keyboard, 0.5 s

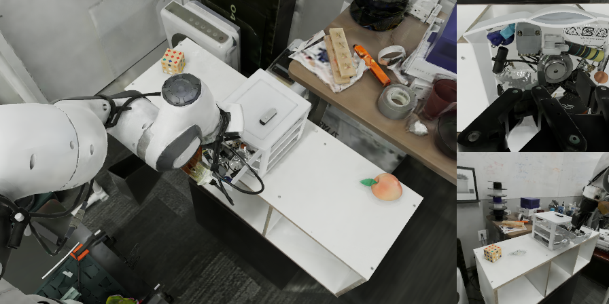R -25 878 467, 16 97 17, -74 0 68, 40. Camera 1333, 0 89 46, 100 0 0

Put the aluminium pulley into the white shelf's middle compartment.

> f11
